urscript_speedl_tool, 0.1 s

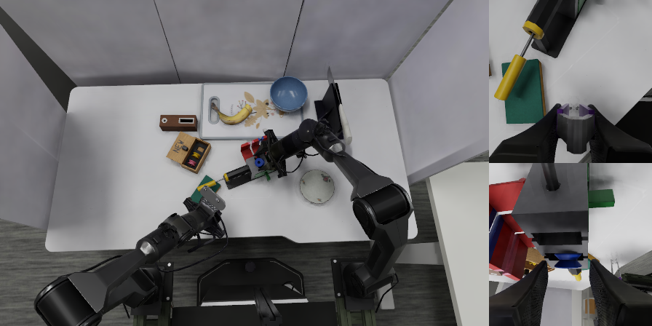R 53 887 282, -58 81 -10, 27 8 -96, 41. L -86 904 129, 30 90 32, 73 0 -68, 24. Camera 998, 0 95 30, 100 0 0

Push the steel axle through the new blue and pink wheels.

speedl(in_tool([-0.002, -0.002, -0.004, 0.00, 0.00, 0.00]), a=5) # right
rq_move(149) # right
speedl(in_tool([0.000, 0.000, 0.000, 0.00, 0.00, 0.00]), a=5) # left
rq_move(201) # left
